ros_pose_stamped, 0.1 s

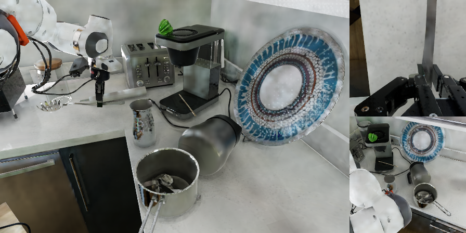R 575 259 80, -15 11 -98, 61 79 -1, 17. Camera 131 -556 550, 63 56 -53, 65 -76 -2
pose: {position: {x: 0.5754, y: 0.2589, z: 0.0797}, orientation: {x: -0.322, y: -0.942, z: -0.028, w: 0.092}}
gripper: {position: 0.0168}

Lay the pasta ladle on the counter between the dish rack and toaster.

pose: {position: {x: 0.5894, y: 0.2673, z: 0.0380}, orientation: {x: -0.276, y: -0.956, z: -0.025, w: 0.093}}
gripper: {position: 0.0000}
